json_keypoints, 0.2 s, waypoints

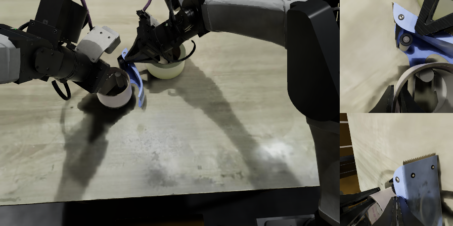R 410 51 66, -5 80 -60, 6 -60 -80, 0. L 372 118 59, 40 -28 -87, -60 -80 -2, 5. Camera 42 -1 555, 41 -6 -91, -6 -100 4
{"right": {"points": [416.6, -44.0, 138.7, 409.9, 57.4, 74.2, 411.0, 45.4, 58.2]}, "left": {"points": [323.8, 152.0, 163.9, 364.3, 107.7, 59.3, 379.6, 128.1, 59.7]}}

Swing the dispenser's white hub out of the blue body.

{"right": {"points": [416.2, -46.3, 132.3, 410.8, 52.9, 64.3, 411.5, 40.3, 48.8]}, "left": {"points": [327.2, 150.4, 193.3, 370.1, 104.8, 90.4, 382.4, 120.6, 90.5]}}
